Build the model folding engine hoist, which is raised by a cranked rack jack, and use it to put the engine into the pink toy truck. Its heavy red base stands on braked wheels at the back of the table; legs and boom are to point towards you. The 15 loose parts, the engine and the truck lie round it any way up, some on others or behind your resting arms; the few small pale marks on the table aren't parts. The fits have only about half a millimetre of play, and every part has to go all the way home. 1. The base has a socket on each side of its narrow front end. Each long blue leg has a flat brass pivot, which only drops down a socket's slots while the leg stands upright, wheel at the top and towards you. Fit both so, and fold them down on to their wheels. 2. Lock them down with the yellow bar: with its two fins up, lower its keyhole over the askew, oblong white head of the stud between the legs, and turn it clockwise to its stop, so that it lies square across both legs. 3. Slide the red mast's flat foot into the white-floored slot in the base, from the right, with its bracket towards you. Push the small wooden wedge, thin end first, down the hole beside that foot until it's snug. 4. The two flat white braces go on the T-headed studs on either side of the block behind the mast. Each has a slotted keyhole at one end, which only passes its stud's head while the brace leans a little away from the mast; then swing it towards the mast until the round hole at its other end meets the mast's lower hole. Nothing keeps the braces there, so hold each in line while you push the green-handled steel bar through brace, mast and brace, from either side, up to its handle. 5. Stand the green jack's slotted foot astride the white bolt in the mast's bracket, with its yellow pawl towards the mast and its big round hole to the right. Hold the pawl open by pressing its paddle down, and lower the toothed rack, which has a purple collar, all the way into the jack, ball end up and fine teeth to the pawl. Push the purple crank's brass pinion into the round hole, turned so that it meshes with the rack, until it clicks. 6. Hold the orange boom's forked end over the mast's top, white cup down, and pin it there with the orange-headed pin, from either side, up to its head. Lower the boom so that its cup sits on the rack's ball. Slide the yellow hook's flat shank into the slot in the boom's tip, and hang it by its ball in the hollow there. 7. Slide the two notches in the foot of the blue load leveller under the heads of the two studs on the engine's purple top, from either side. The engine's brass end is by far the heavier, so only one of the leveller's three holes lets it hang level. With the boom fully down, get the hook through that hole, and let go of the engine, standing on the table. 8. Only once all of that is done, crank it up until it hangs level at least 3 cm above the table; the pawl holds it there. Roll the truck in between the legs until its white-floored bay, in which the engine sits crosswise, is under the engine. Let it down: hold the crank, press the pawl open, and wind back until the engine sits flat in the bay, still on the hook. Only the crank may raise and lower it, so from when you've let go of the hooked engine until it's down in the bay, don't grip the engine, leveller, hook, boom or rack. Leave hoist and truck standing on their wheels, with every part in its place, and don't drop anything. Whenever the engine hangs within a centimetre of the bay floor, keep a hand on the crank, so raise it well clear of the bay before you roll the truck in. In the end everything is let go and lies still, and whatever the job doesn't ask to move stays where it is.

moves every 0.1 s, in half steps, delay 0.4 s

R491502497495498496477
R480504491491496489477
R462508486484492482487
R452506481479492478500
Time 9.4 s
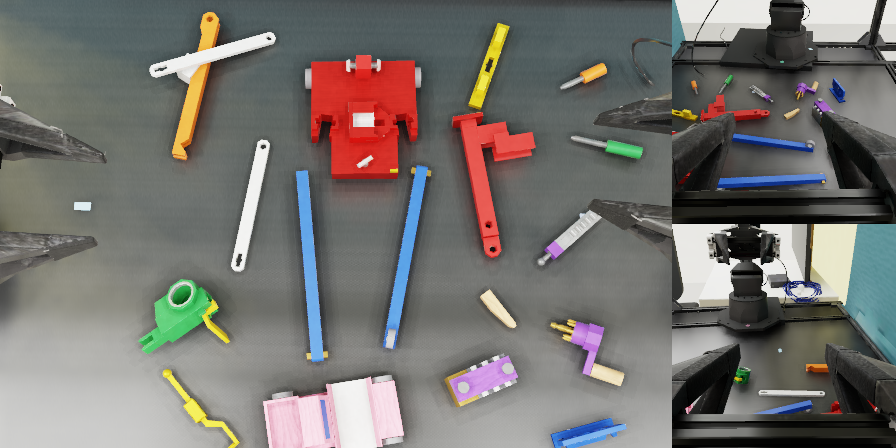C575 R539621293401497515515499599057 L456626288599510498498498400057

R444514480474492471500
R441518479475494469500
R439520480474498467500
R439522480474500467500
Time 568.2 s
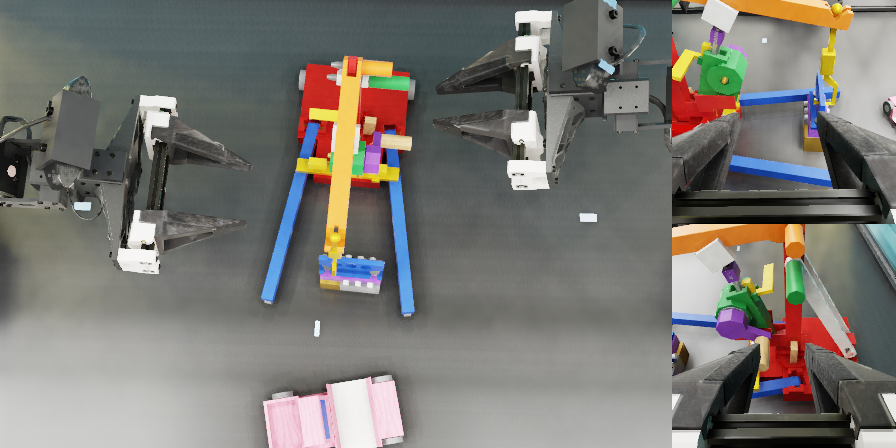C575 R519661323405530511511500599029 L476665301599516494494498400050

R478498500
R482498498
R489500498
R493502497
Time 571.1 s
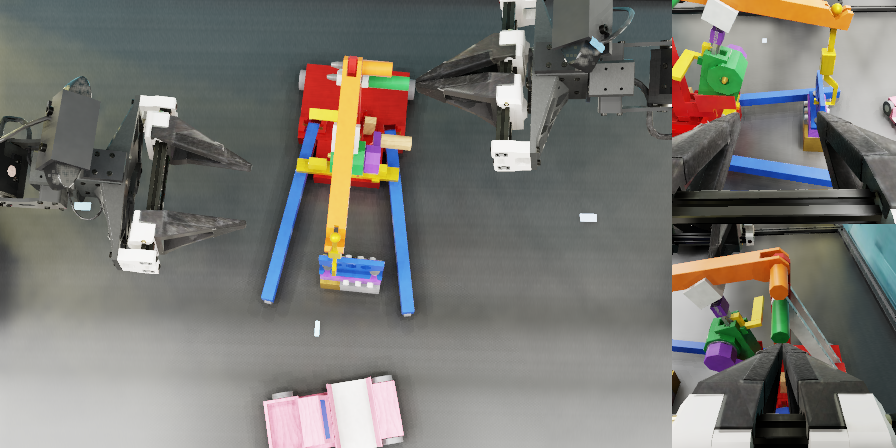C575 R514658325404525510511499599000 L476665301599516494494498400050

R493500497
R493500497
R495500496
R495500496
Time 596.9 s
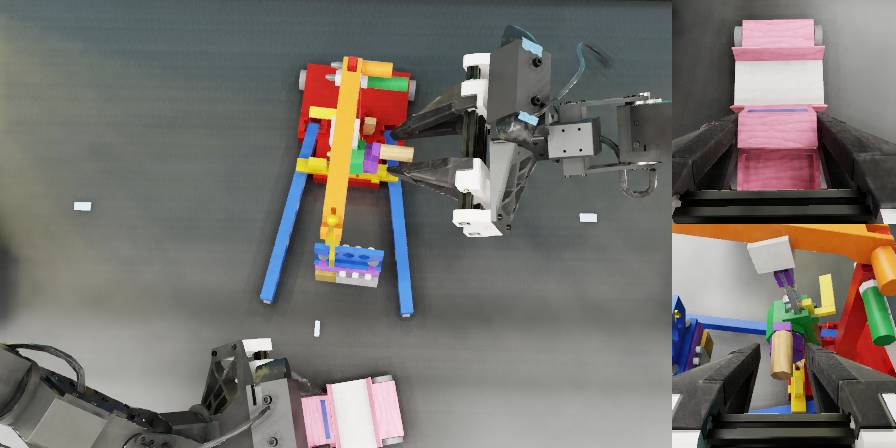C575 R508663311410542509510500599030 L493689253570570511516500401044

L526446514495468492490
L525460517493460490490
L524472518495456492490
L519484514496456493490
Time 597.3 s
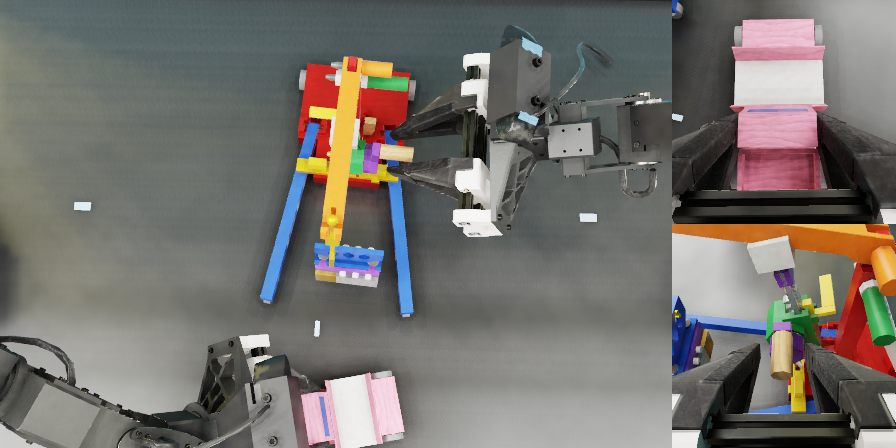C575 R508663311410542509510500599030 L493685254570570514519501402044

L515494512497456495490
L513498508497456495490
L510504508498456497490
L506506506496454498490
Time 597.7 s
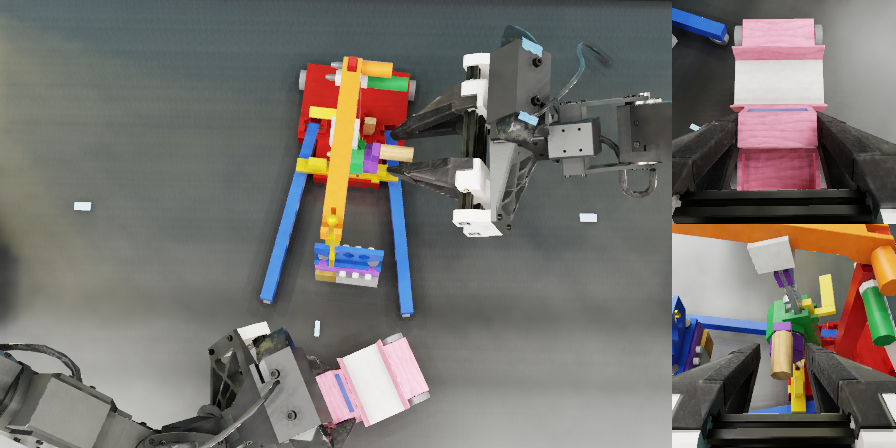C575 R508663311410542509510500599030 L498677258568567529543496410044

L504512499497456499490
L502514496498456501490
L497518492498456501490
L493520490499456503490
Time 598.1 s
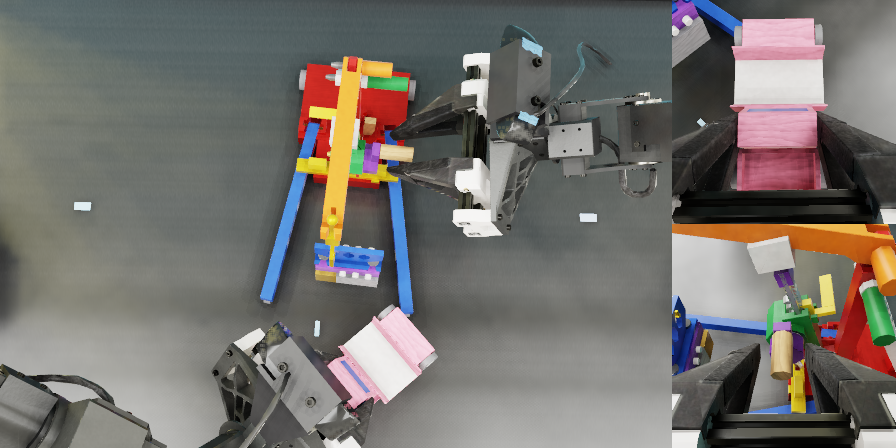C575 R508663311410542509510500599030 L500677262559567546566493425044

L488522486499456506490
L485526484500456507490
L490516485499472503490
L489514483499480503490
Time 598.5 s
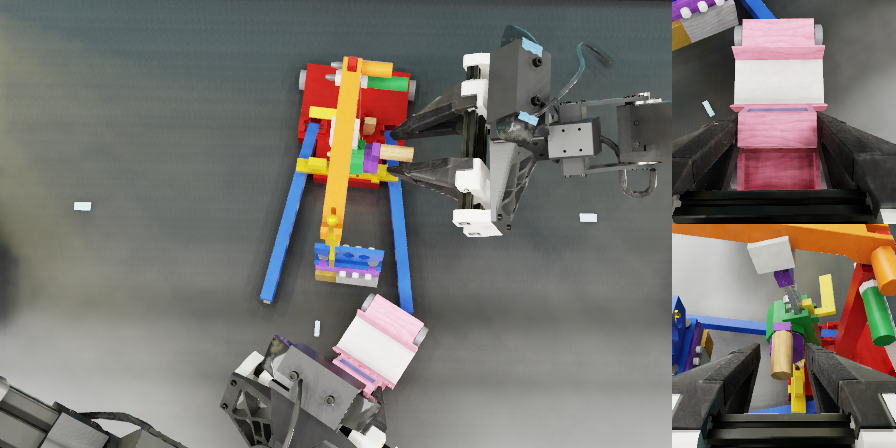C575 R508663311410542509510500599030 L500679263543568560585492448044

L489512483499482503490
L489512483501480504490
L490510485502484503490
L490510485502486503490
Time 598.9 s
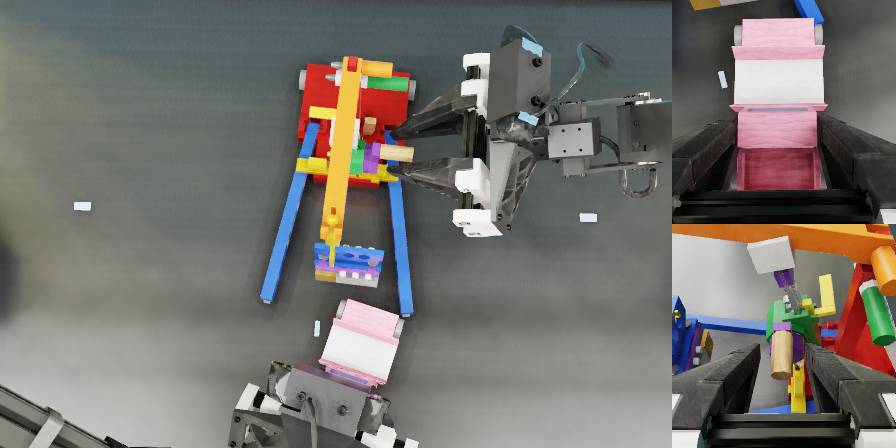C575 R508663311410542509510500599030 L498683262525570567595495469044

L492510484499486503490
L490512485501486504490
L493504486501492502490
L495502492
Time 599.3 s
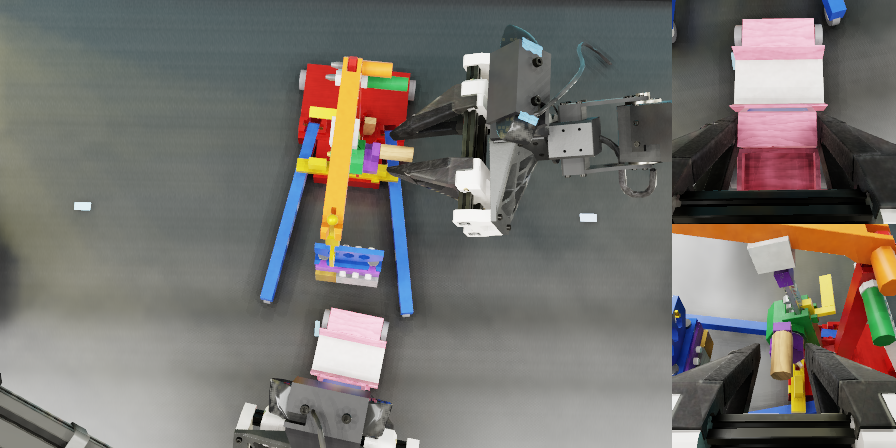C575 R508663311410542509510500599030 L497686260515571569598498480044

L498498494
L500498493
L500498493
L499498491
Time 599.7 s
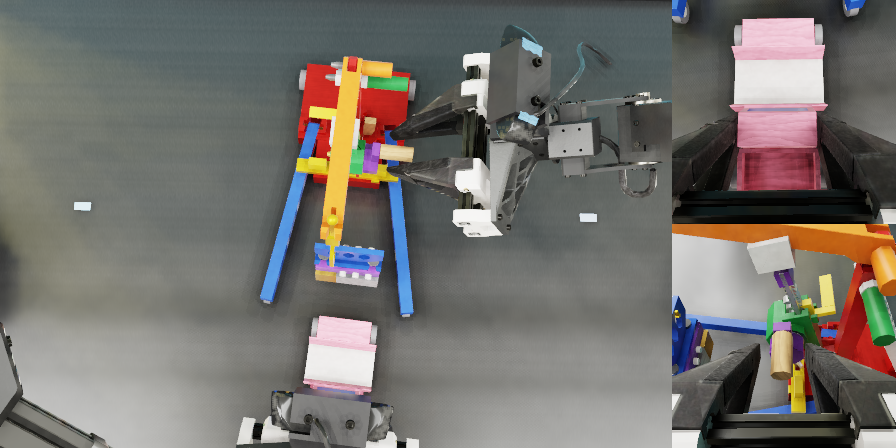C575 R508663311410542509510500599030 L495687259508571569599501488044

L498500494
L501498494
L501498502
hold
hold
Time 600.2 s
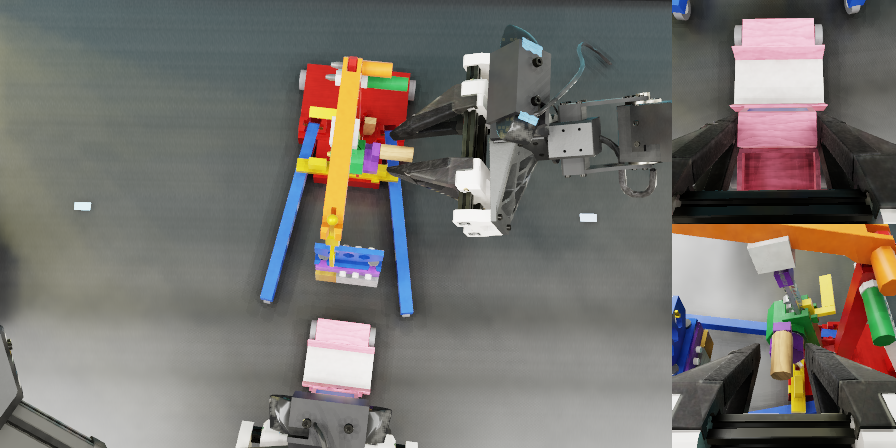C575 R508663311410542509510500599030 L495688258508571570599500488044

hold
L502500503502496499490
L503502505
L502506503
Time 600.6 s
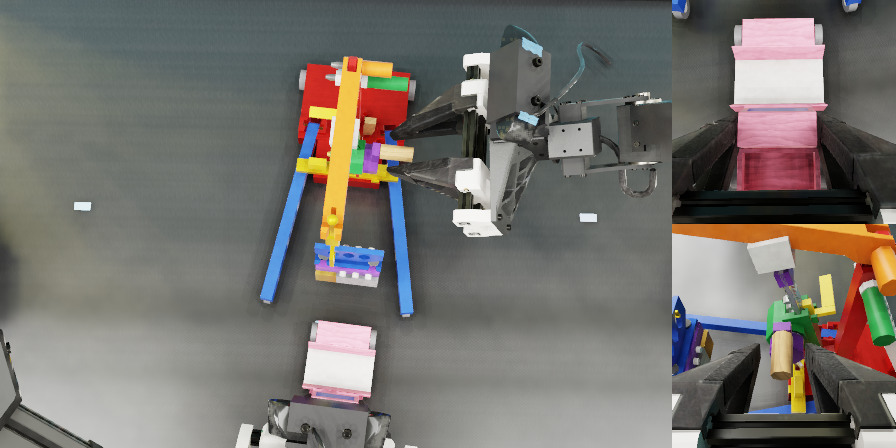C575 R508663311410542509510500599030 L495687258509571570599500487044

L502508503
L502508503
L502506506
L501508502
L501508502
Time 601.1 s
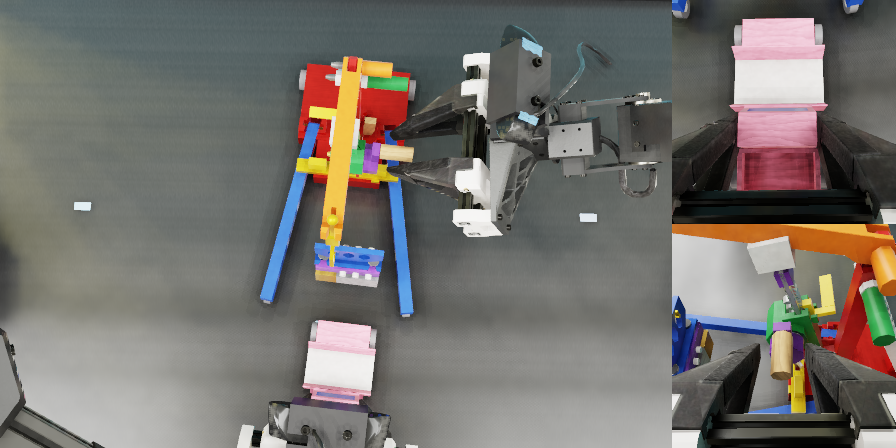C575 R508663311410542509510500599030 L495688258509570571599500488044

L501506504
L501504509
L501504516
L503502527
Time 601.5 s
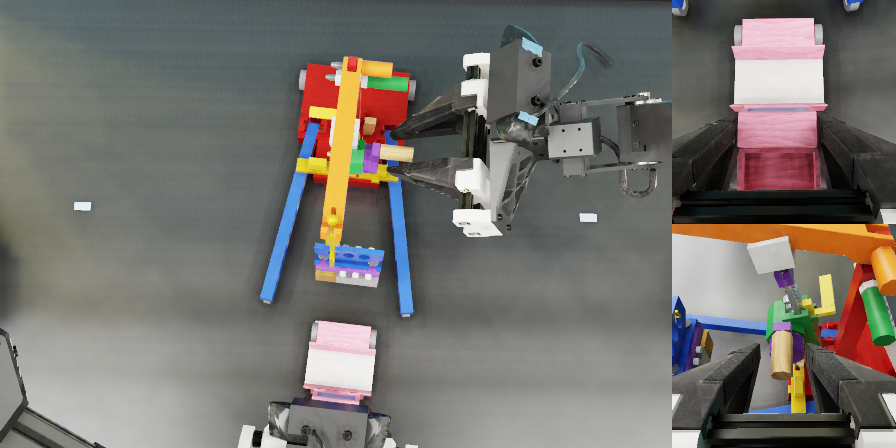C575 R508663311410542509510500599030 L495689258509570571599500488044

L502502537
L503498541
L503498548
L503498548
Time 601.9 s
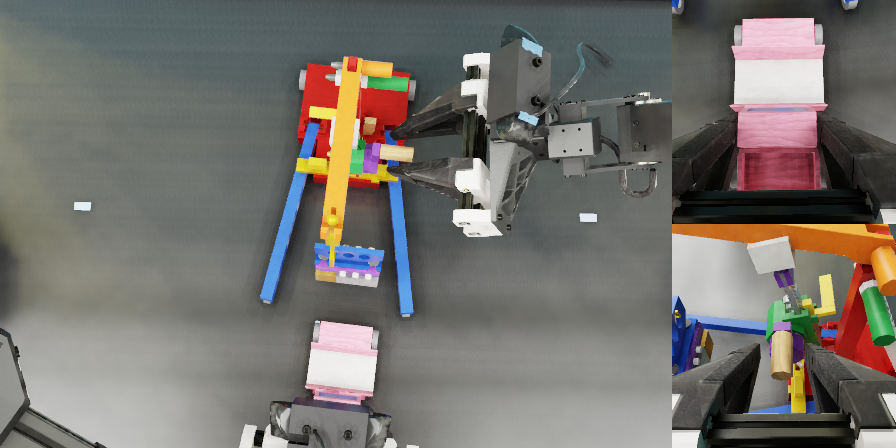C575 R508663311410542509510500599030 L496689258509570571599499488044

L501498549
L503498548
L502496547
L502498547
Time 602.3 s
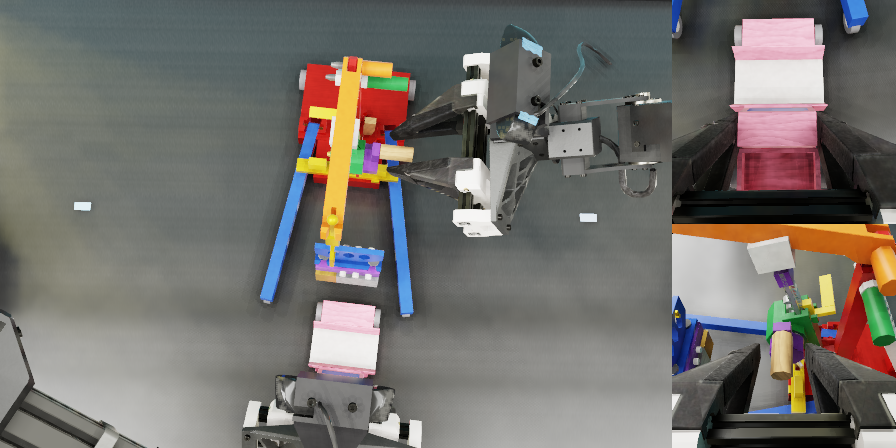C575 R508663311410542509510500599030 L496690264509570571599499488044

L499498532
L499498527
L499498527
L498498525
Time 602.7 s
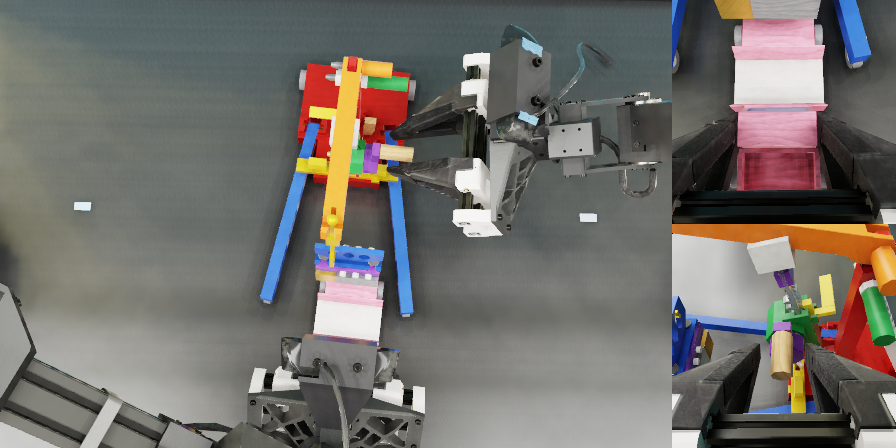C575 R508663311410542509510500599030 L497690271509570571599499488044

L499498527
L499498527
L498498523
L497498521
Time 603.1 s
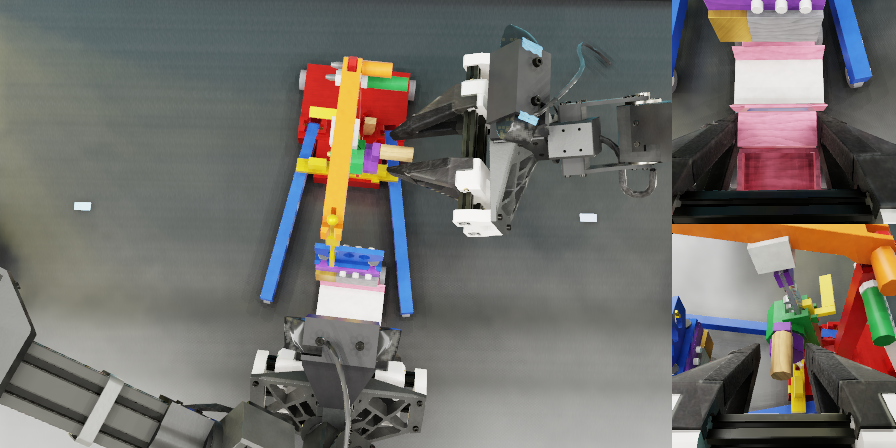C575 R508663311410542509510500599030 L498689275509570571599499488044

L496498519
L497498517
L495498515
L496498512
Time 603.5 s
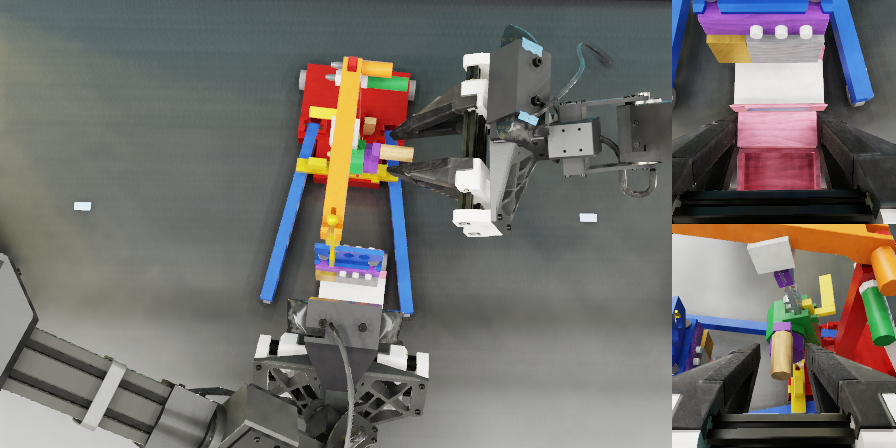C575 R508663311410542509510500599030 L498689278509570571599499488044

L495498510
L495498508
L495500508
L495500508
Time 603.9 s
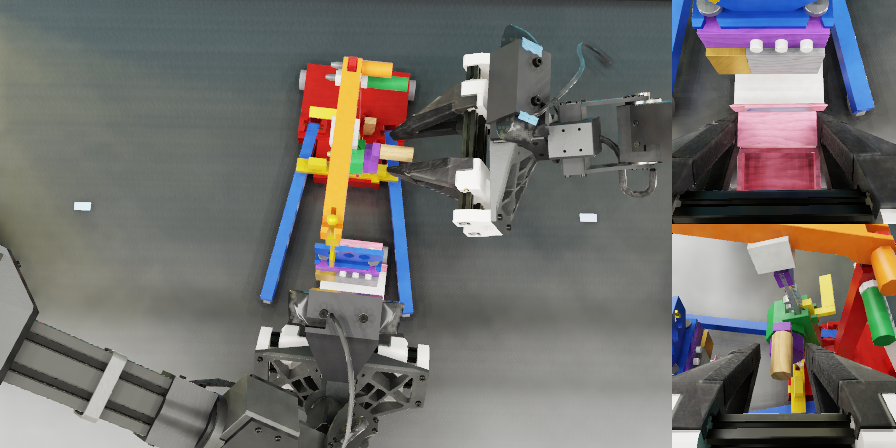C575 R508663311410542509510500599030 L499689279509570571599499488044

L494498506
L496500505
L496500505
hold
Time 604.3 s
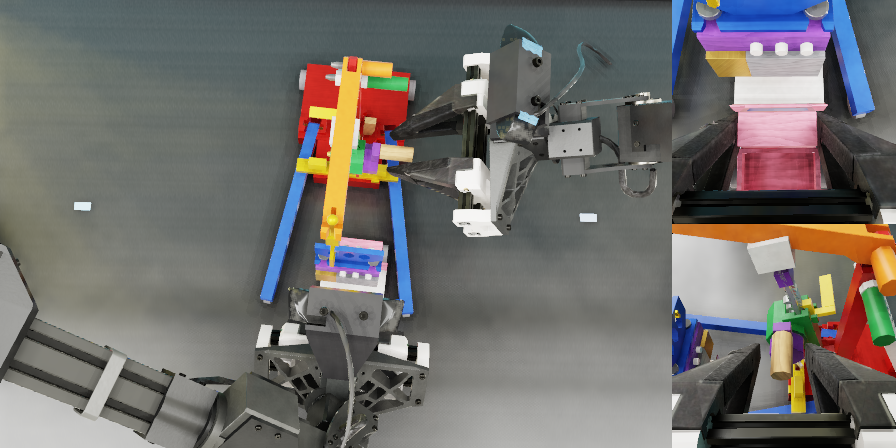C575 R508663311410542509510500599030 L499689280509570571599499488044

hold
hold
hold
L502498499500500500514
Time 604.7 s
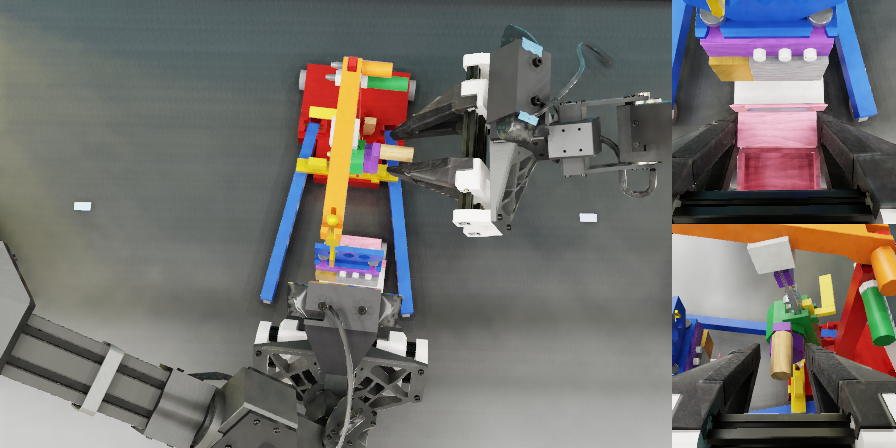C575 R508663311410542509510500599030 L498689280509570571599499488044

L499500498501500502514
L500498500500500500512
hold
hold
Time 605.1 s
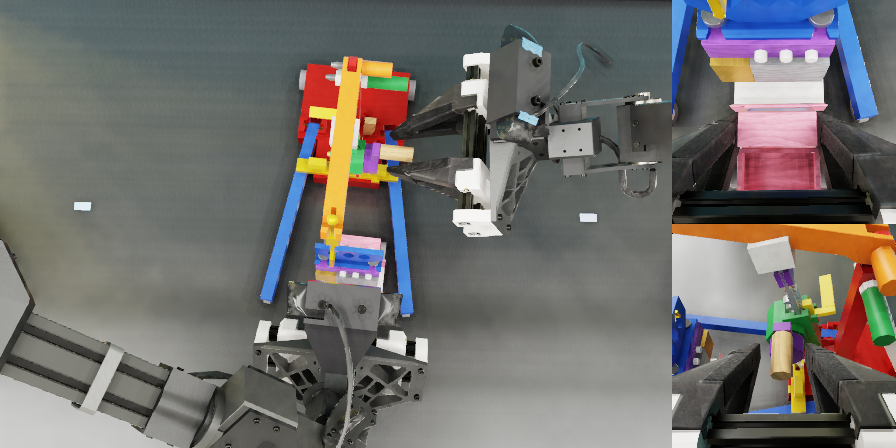C575 R508663311410542509510500599030 L498689280509570571599499489044

hold
hold
hold
hold
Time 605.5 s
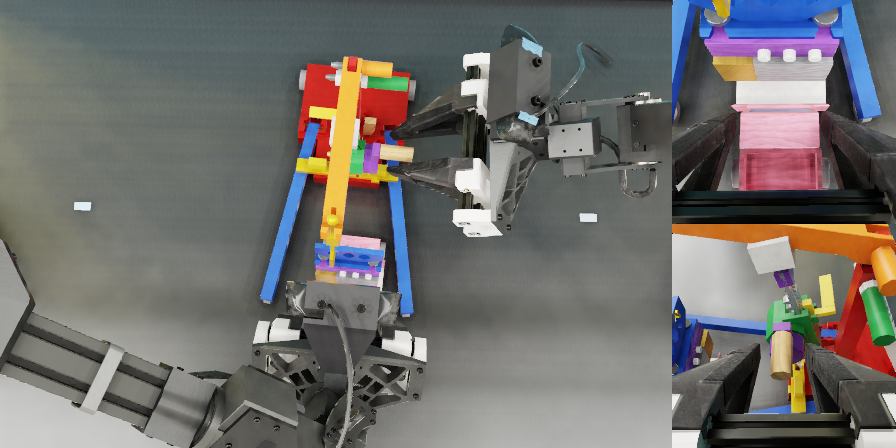C575 R508663311410542509510500599030 L498689280508570571599500489056

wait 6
L500490488
L498478475
L498470468
L501466461
L500468467499502498500
L494472473
L490476480500504500500
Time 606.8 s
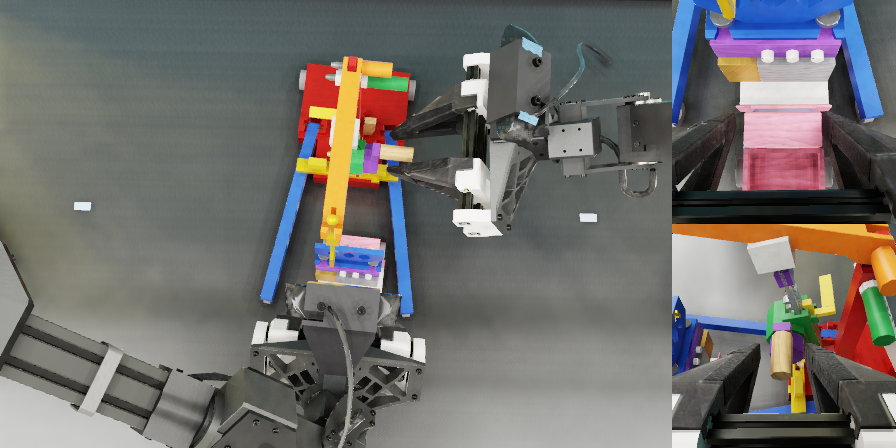C575 R508663311410542509510500599030 L497688280507570571599501489056

L489478483500506500500
L482482488499508503500
L481486489499508503500
L480488494501508502500
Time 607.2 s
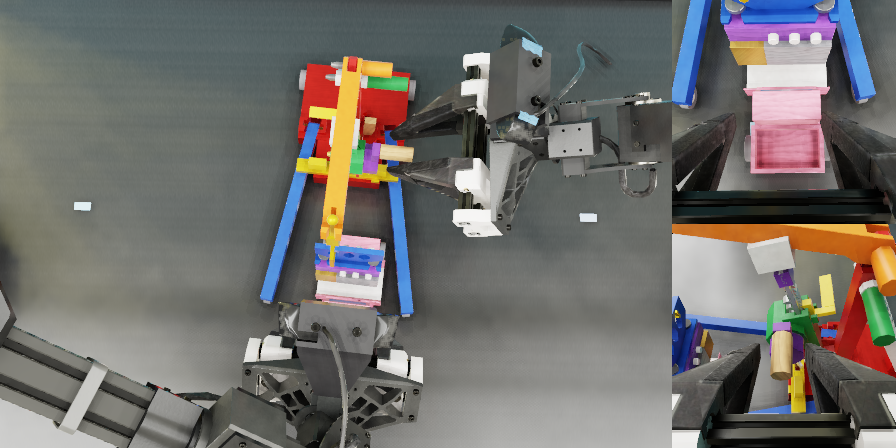C575 R508663311410542509510500599030 L496684276508570571599501488056

L478492495501508502500
L469492496501512504500
L461490499502516506500
L443488504501522509500
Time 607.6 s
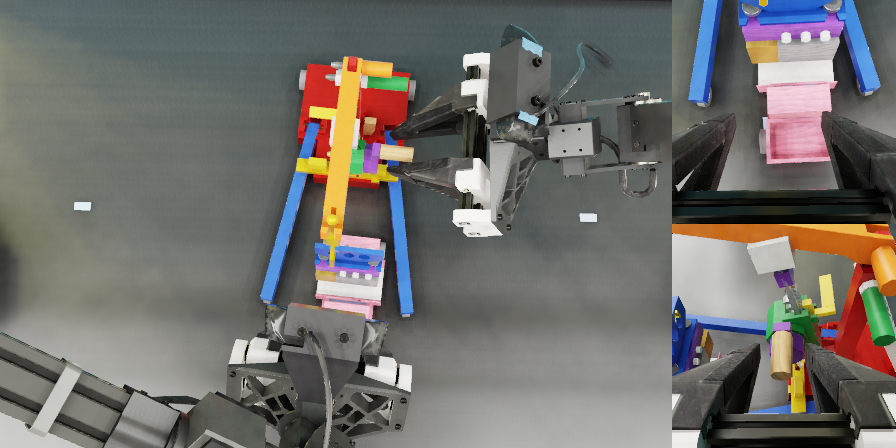C575 R508663311410542509510500599030 L493682275509570571599503485056

L429490508503526512500
L447494506503518508500
L447498513501518509500
L437502524502522511500
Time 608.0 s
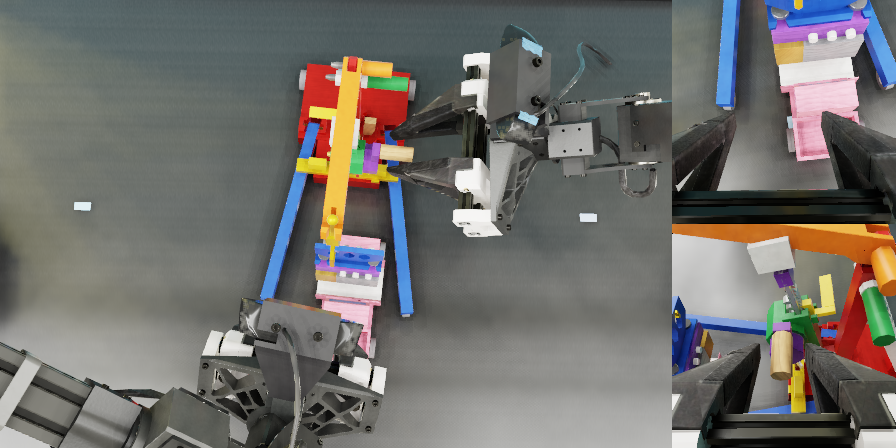C575 R508663311410542509510500599030 L488680275512570571597506477056

L440502525502520511500
L446504535498520508500
L450506552495520508500
L454506561494520506500
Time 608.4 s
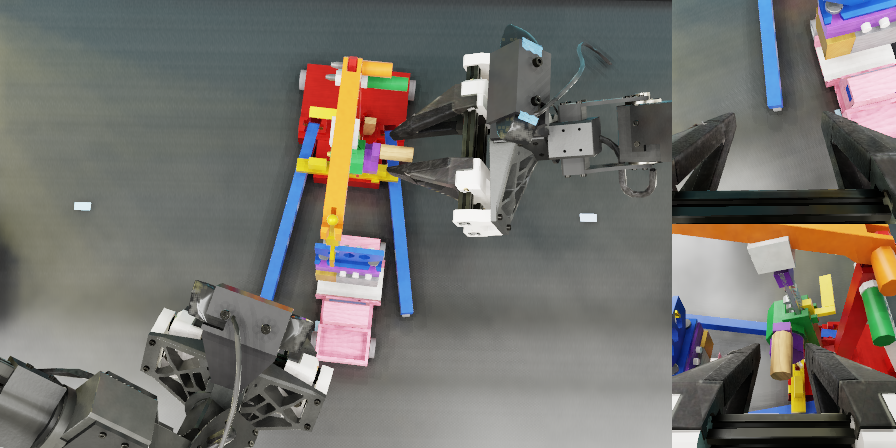C575 R508663311410542509510500599030 L477678278517570570593511466056

L461508576492516505500
L468508578489514502500
L473510582487514499500
L481510558493510500500
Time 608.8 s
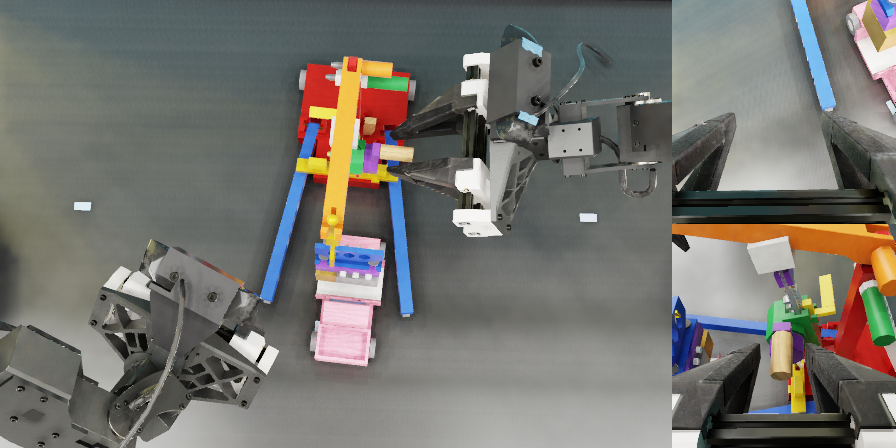C575 R508663311410542509510500599030 L468678285523572565587514453056

L483508559492508498500
L484506563491512497500
L484504568490508495500
L484500570492508491500
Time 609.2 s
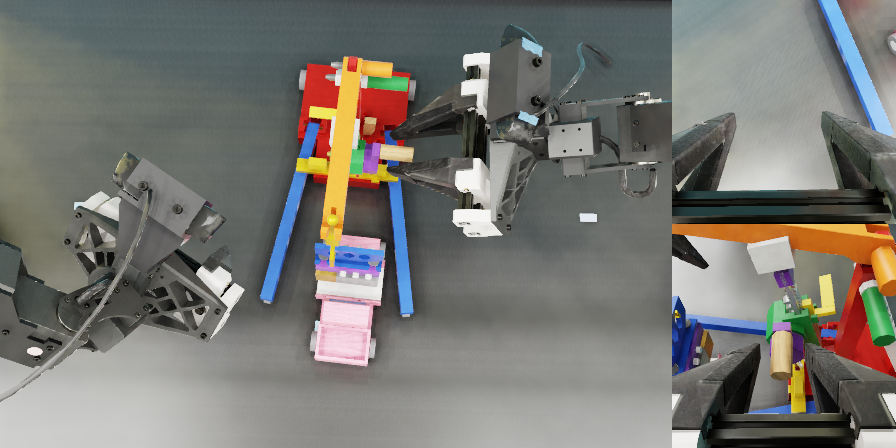C575 R508663311410542509510500599030 L463677298530576558582510444056

L483496573492510488500
L484500560495508492500
L483496559496506491500
L483492561498508489500
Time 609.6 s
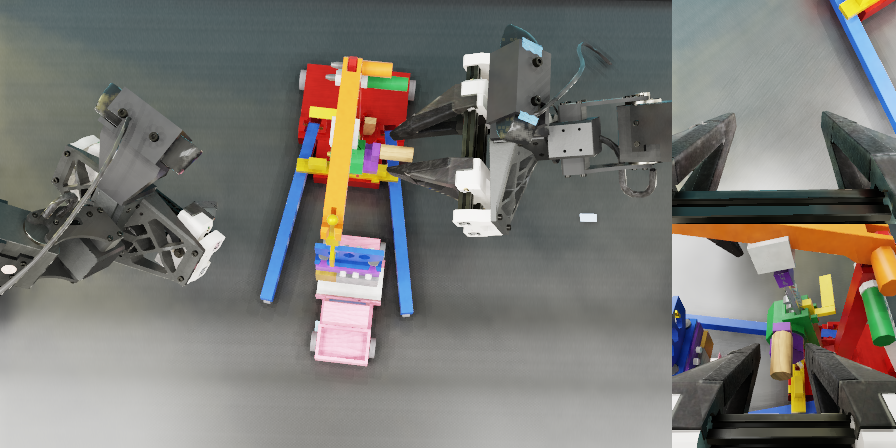C575 R508663311410542509510500599030 L461676308537577552579504438056

L485494553499506491500
L480490554501508490500
L478486555504512488500
L482492545501506490500
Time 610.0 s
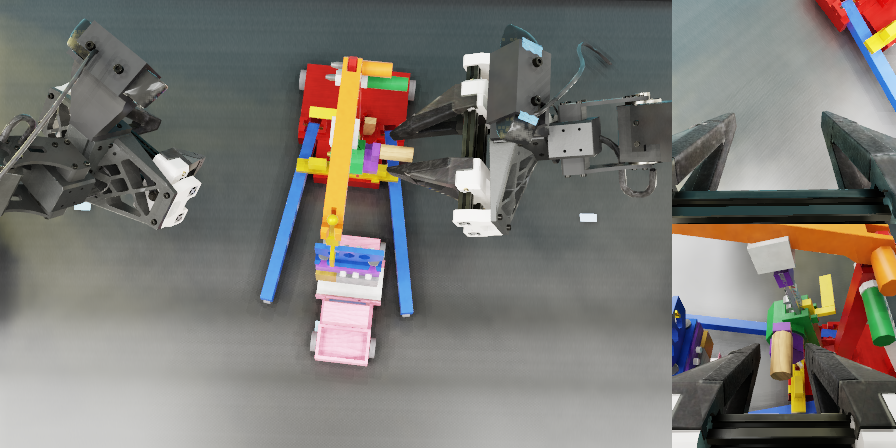C575 R508663311410542509510500599030 L458673320546575547575496434056

L479488545503510491500
L480480542510518489500
L480470546513524484500
L485468543516528485500
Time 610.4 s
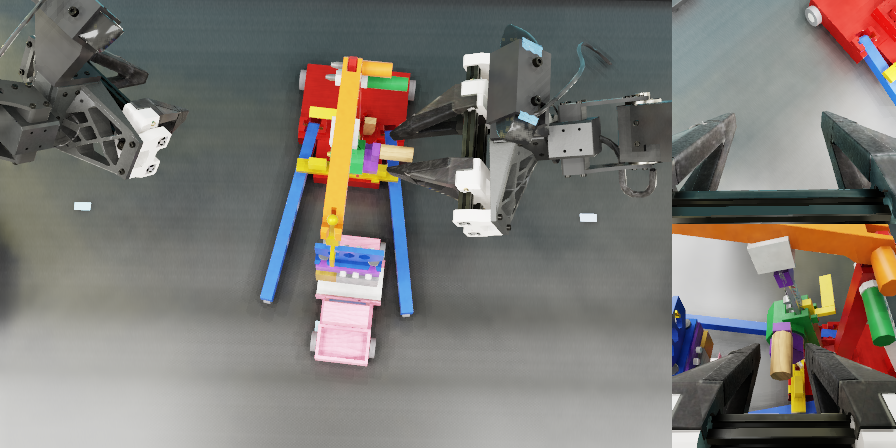C575 R508663311410542509510500599030 L455669330555569547571491430056

L508468526516534485500
L526468514512534485500
L554476496508540490500
L576480489506544494500
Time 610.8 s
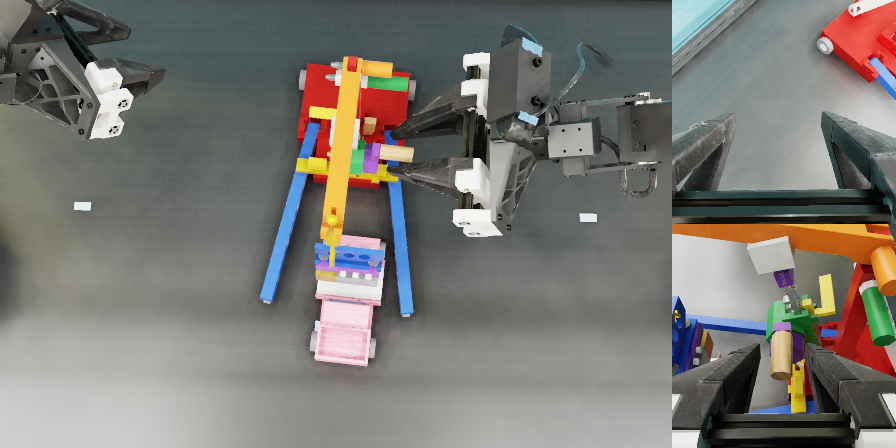C575 R508663311410542509510500599030 L451662337566561544560493420056

L587490479503540498500
L590498473502538499500
L582504468497534499500
L579506467497532499500
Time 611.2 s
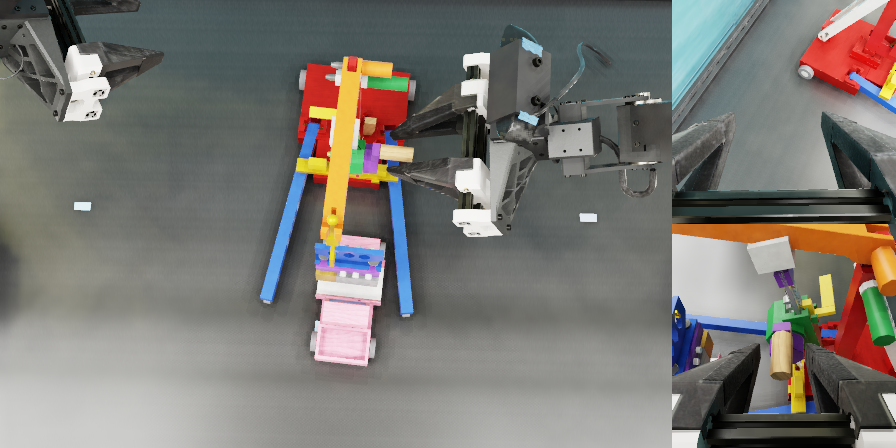C575 R508663311410542509510500599030 L455656338579552533540498408056

L581508464497532499500
L580510462496530498500
L579514460496530498500
L570516464496524501500
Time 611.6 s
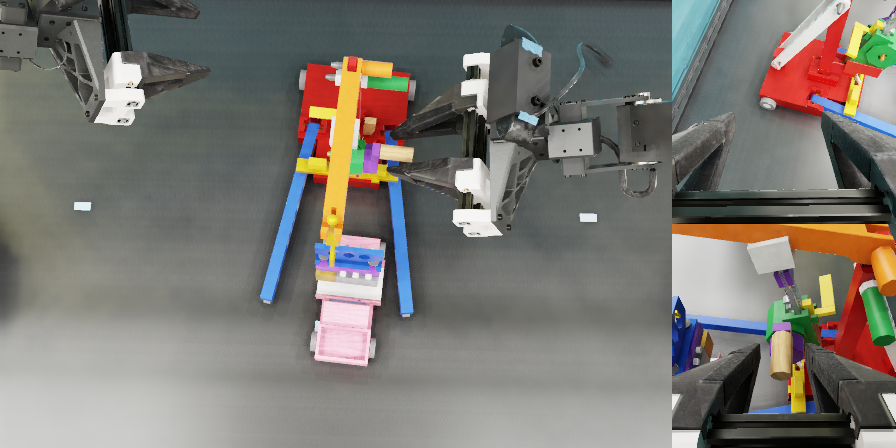C575 R508663311410542509510500599030 L468655333585550516518501402056

L565514467497522499500
L555512474496518498500
L540510481494512499500
L536512489494506499500
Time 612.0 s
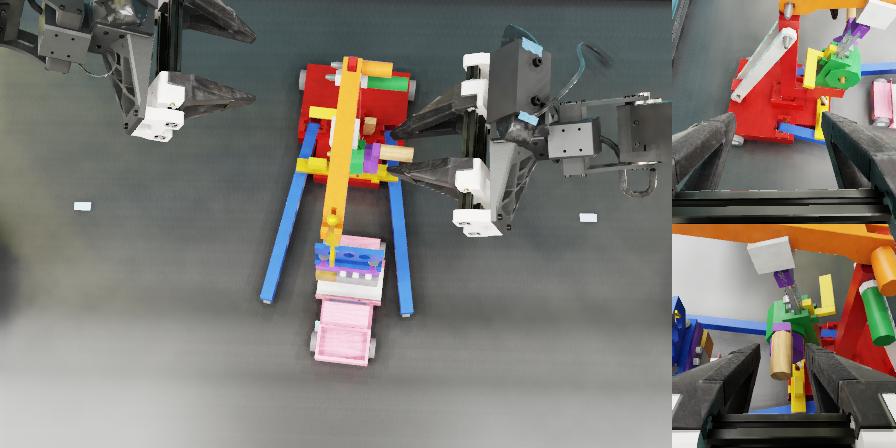C575 R508663311410542509510500599030 L479656327587550501500502400056

L534514494
L533516495
L531514496
L529514498
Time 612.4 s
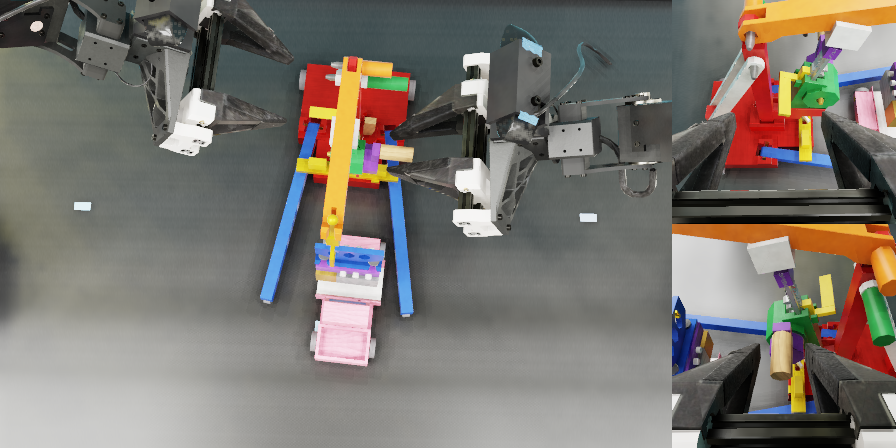C575 R508663311410542509510500599030 L486657322586550493490502400056

L528514496
L528514499
L525514498
L521510499
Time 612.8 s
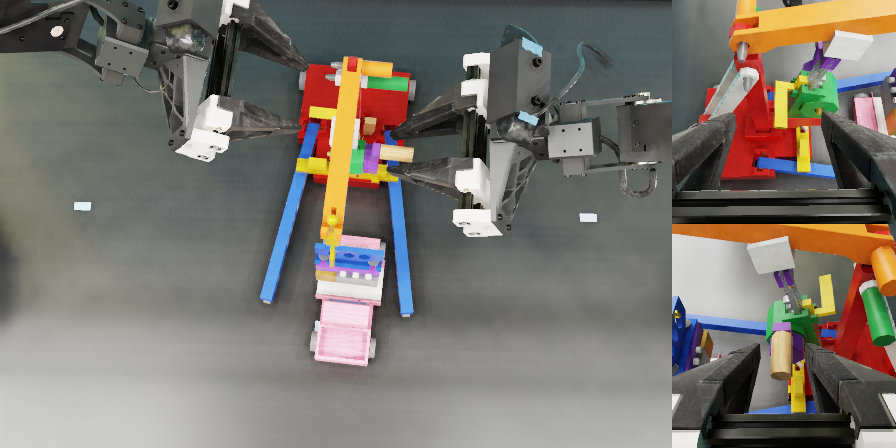C575 R508663311410542509510500599030 L489659322586550492489502401056

L516508499
L513506498
L512508500
L514506500
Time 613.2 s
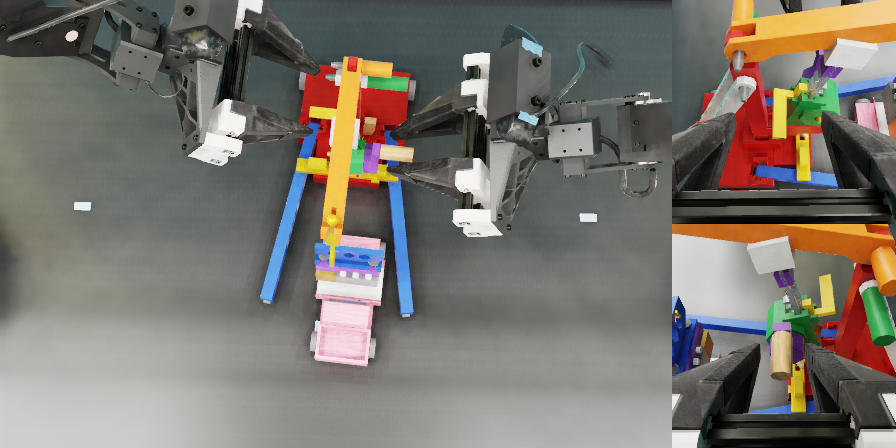C575 R508663311410542509510500599030 L492660321586550492489502401056

L513508498
L510504501
L506502498
hold
hold
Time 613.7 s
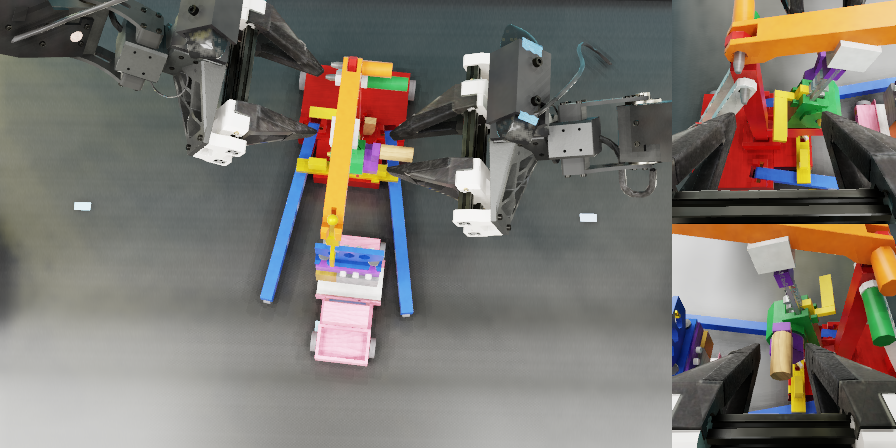C575 R508663311410542509510500599030 L492660321586550492490501401056

hold
hold
hold
hold
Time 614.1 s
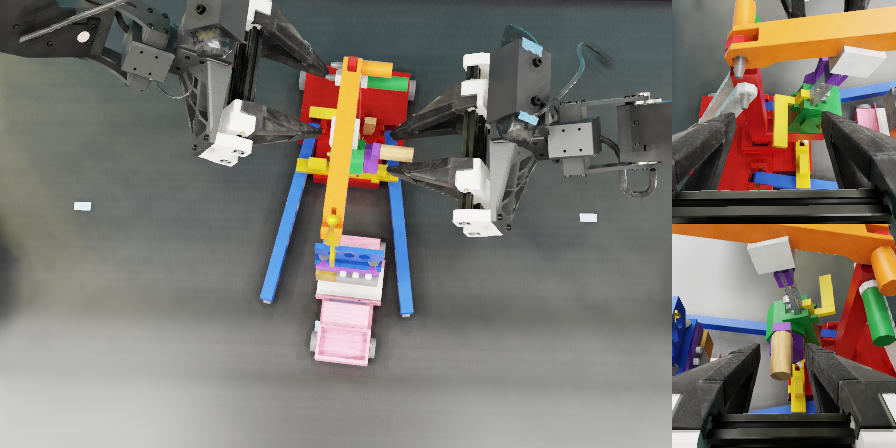C575 R508663311410542509510500599030 L493661321586550491490500401056

R499500498500500500495
R500500500500500500495
R500500500500500500490
R500502500500500500490
R500502500500500500490
R498500501500500500491
R500502500500500500493
R499502498500500500494
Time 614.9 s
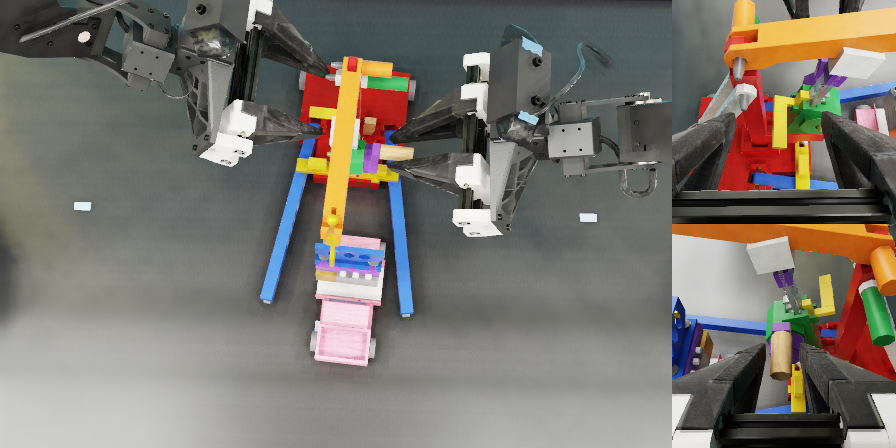C575 R508663311410542509510500599020 L493661321586550491490500401056

R500500500500500500495
R500502500500500500495
R499500498500498500505
hold
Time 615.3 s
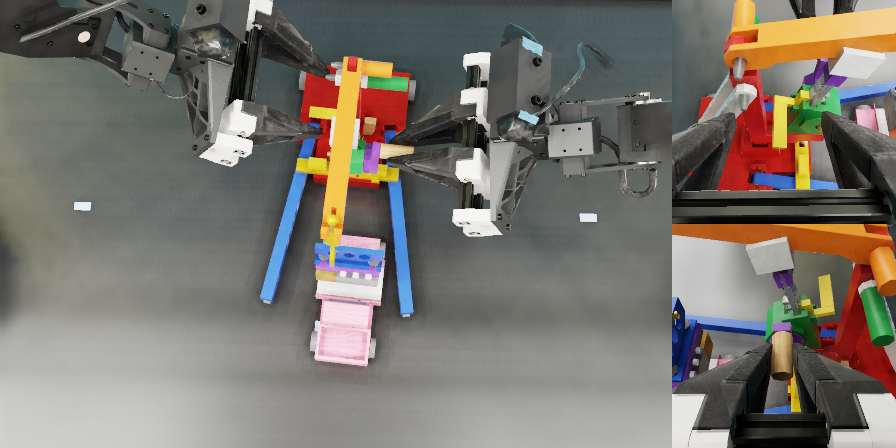C575 R508663311410542510510500599013 L493661321586550491490500401056

hold
hold
hold
R499500496 L498502501500502500460
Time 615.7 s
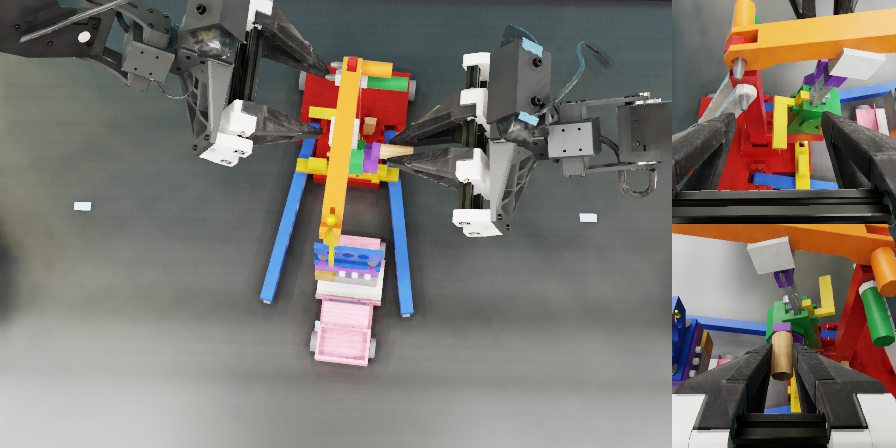C575 R508663311410542509510499600013 L493661321586550491490500401056

R500502488 L497506502500502500460
R500502488 L497506502500502500460
R499506484 L496508505501500502476
R499506484 L496510505501500502491
